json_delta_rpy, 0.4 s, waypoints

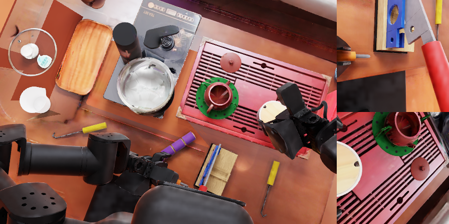R 397 -228 126, 35 35 -87, 71 -71 0, 104. L 138 21 29, -13 -63 -77, -98 20 -1, 15. Camera 156 37 1252, 15 3 -99, 21 -98 0

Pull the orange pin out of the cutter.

{"right": {"position": {"x": -0.1, "y": 0.0, "z": 0.0}, "rotation": {"roll": 0.2, "pitch": 0.2, "yaw": -0.3}, "grip": 0.98}, "left": {"position": {"x": -1.5, "y": 0.7, "z": -9.3}, "rotation": {"roll": -0.1, "pitch": 0.1, "yaw": -0.1}, "grip": 0.00}}
